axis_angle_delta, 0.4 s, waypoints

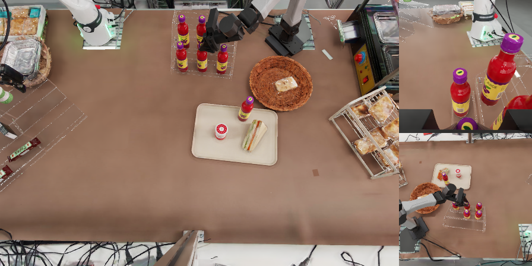R 445 -111 178, 62 -65 -44, -72 -69 2, 25. Camera 844 473 1049, -18 -28 -94, -83 56 -1

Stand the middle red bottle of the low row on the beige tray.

position: 0.5 1.4 10.0; rotation: -0.01 -0.98 -0.21 7.3; gripper: 0.0
